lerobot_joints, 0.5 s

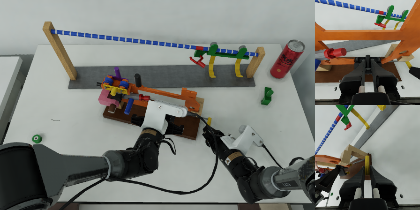R joints 37 99 -10 19 -56 52, 281 -149 54, 82 30 -49, -17 -68 -71, 10. L joints -62 107 -50 -71 -40 37, 328 -10 95, 85 -23 -48, -26 -97 0, 13. Camera -4 -7 705, 50 2 -87, 1 -100 -1
{"right_j1.pos": 37.2, "right_j2.pos": 98.6, "right_j3.pos": -9.6, "right_j4.pos": 18.6, "right_j5.pos": -55.7, "right_j6.pos": 52.3, "right_grip.pos": 12, "left_j1.pos": -62.0, "left_j2.pos": 107.0, "left_j3.pos": -49.8, "left_j4.pos": -70.7, "left_j5.pos": -40.5, "left_j6.pos": 36.9, "left_grip.pos": 15}

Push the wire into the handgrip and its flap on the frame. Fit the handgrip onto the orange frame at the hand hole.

{"right_j1.pos": 40.2, "right_j2.pos": 99.1, "right_j3.pos": -11.8, "right_j4.pos": 22.1, "right_j5.pos": -54.3, "right_j6.pos": 51.1, "right_grip.pos": 0, "left_j1.pos": -61.7, "left_j2.pos": 107.1, "left_j3.pos": -49.6, "left_j4.pos": -70.1, "left_j5.pos": -40.5, "left_j6.pos": 36.5, "left_grip.pos": 30}
